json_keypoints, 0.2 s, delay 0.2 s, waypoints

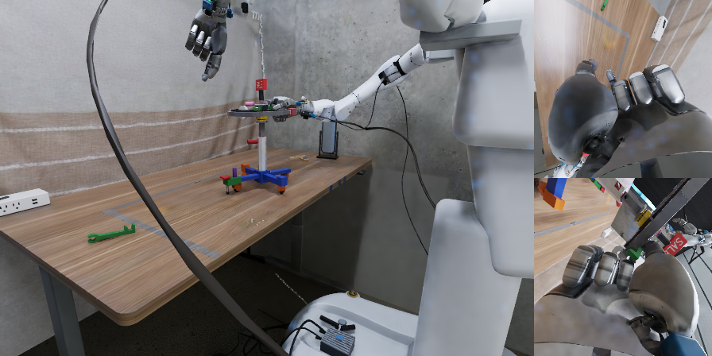R 571 -75 290, -12 97 -22, -99 -11 5, 10, tips -44 -152 230, -43 -167 229, -20 -142 134, 1 -143 131, 21 -149 123. L 544 303 380, 4 48 -87, 92 -36 -16, 24, tips -64 148 218, -64 181 219, -32 149 122, -11 151 120, 9 157 112. Camera -16 916 329, 50 -82 -27, -85 -52 0
{"right": {"points": [585.3, -190.6, 316.6, 585.8, -73.0, 288.9, 556.5, -76.2, 290.5], "thumb": [-44.3, -152.1, 229.9], "index": [-42.8, -166.6, 229.1], "middle": [-19.9, -142.3, 134.2], "ring": [1.2, -142.9, 130.8], "little": [20.9, -148.7, 123.5]}, "left": {"points": [539.1, 245.3, 485.5, 564.2, 295.3, 377.1, 524.2, 311.2, 383.9], "thumb": [-64.4, 148.5, 218.1], "index": [-63.6, 180.8, 218.7], "middle": [-31.6, 148.8, 122.2], "ring": [-10.7, 150.6, 119.7], "little": [9.0, 156.5, 112.4]}}

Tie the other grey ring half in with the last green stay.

{"right": {"points": [585.0, -190.6, 315.1, 592.3, -72.1, 287.1, 548.9, -76.9, 289.5], "thumb": [-47.3, -147.2, 232.0], "index": [-44.4, -172.1, 231.2]}, "left": {"points": [538.8, 245.4, 485.6, 565.1, 294.8, 377.0, 523.4, 311.4, 383.9], "thumb": [-64.1, 149.3, 217.8], "index": [-63.1, 179.7, 218.4]}}
